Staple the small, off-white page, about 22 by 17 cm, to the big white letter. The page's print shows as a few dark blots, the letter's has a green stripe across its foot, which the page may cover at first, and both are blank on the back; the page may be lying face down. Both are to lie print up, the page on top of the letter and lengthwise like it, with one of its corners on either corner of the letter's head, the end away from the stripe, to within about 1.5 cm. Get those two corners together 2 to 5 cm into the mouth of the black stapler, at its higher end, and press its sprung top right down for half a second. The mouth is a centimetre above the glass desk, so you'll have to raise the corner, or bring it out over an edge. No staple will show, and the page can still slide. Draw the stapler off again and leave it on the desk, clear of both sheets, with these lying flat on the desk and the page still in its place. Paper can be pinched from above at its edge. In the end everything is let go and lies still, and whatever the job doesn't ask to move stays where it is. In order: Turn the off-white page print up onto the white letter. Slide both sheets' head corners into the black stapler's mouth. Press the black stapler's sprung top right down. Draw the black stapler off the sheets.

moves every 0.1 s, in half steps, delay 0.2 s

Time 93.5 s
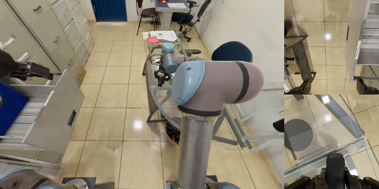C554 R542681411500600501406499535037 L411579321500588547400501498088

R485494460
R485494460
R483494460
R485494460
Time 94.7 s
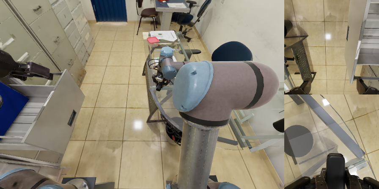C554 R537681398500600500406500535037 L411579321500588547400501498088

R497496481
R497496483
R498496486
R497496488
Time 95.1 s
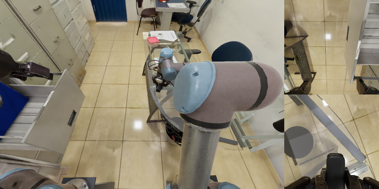C554 R537681396500600500406500535037 L411579321500588547400501498088

R497496488
R497496488
R496496489
R498496490
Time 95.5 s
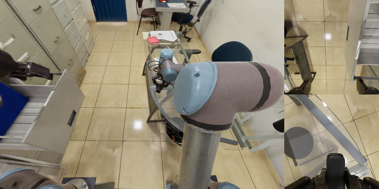C554 R537681394500600500406499535037 L411579321500588547400501498088

R498496490
R498496490
R498496490
R498498490
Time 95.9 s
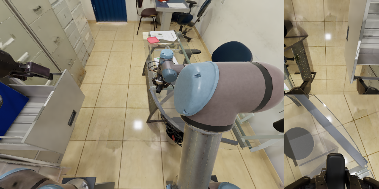C554 R537681393500600500406499535037 L411579321500588547400501498088

R498498490
R498498490
R498498490
R497498492
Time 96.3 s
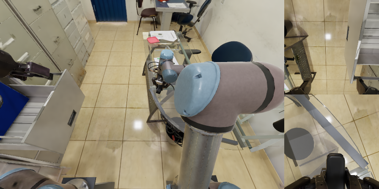C554 R537681392500600501406499535037 L411579321500588547400501498088

R496498494
R496498494
R497498497
R497498497
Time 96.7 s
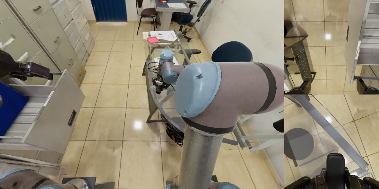C554 R537681392500600501406499535037 L411579321500588547400501498088

R497498497
R497498497
R497498497
R499498497
R499498497500500500527
R499498497500500500527
R499498497500500500527
R499498497500500500527
R498498499500500500523
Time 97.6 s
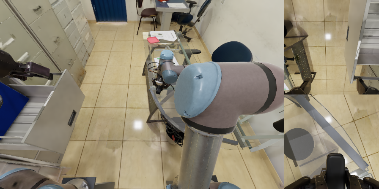C554 R537681392500600501406499535041 L411579321500588547400501498088

R498496499500500500507
R498496499
hold
hold
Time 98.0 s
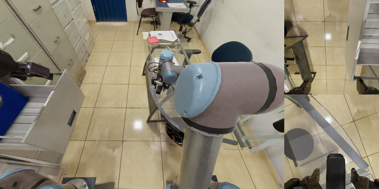C554 R537681391500600500406499535064 L411579321500588547400501498088

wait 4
R500458500
R500414500
R499372502
R499344502
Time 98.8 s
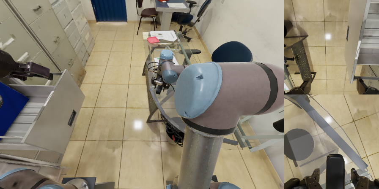C554 R537679391500600500406499535064 L411579321500588547400501498088

R499330502
R500324500
R500364500
R500406500
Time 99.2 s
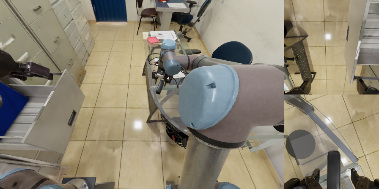C554 R537660391500600500406499535064 L411579321500588547400501498088

R500446500
R500474500
R500486500
R500494500
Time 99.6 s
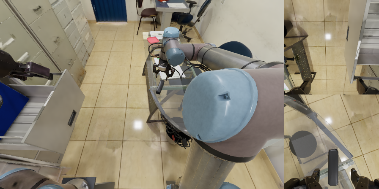C554 R537649391500600500406499535064 L411579321500588547400501498088

hold
hold
R500504500
R502506501
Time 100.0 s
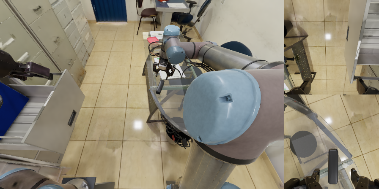C554 R537648391500600501406499535064 L411579321500588547400501498088

R502506501
R500506500
R500506500
R500504500
hold
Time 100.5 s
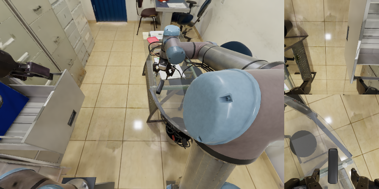C554 R537648392500600501406499535064 L411579321500588547400501498088

hold
hold
hold
hold
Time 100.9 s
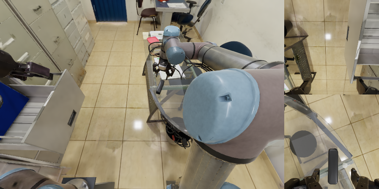C554 R537649391500600501406499535064 L411579321500588547400501498088

hold
hold
hold
hold
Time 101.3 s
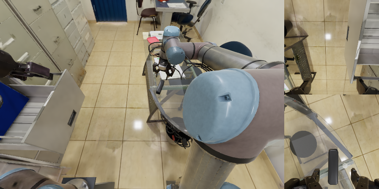C554 R537649391500600500406499535064 L411579321500588547400501498088

hold
hold
hold
hold
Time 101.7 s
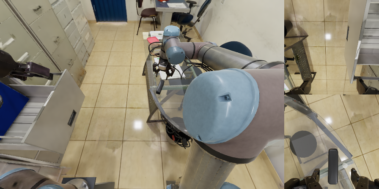C554 R537649392500600500406499535064 L411579321500588547400501498088

hold
hold
hold
hold
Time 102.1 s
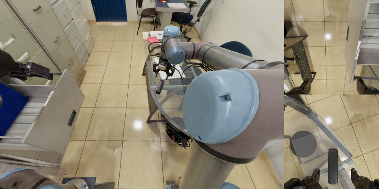C554 R537649392500600500406499535064 L411579321500588547400501498088

done
